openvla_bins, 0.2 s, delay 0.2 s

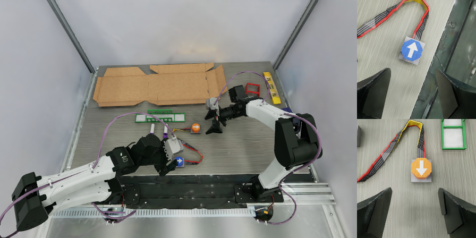R 137 25 870, -85 29 45, -1 -85 52, 70. L -32 176 776, 71 12 69, 36 78 -51, 69. Camera 853, -2 -50 -87

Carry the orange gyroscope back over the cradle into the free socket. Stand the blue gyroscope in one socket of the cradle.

122 128 130 128 124 130 213 131 132 127 127 122 122 192
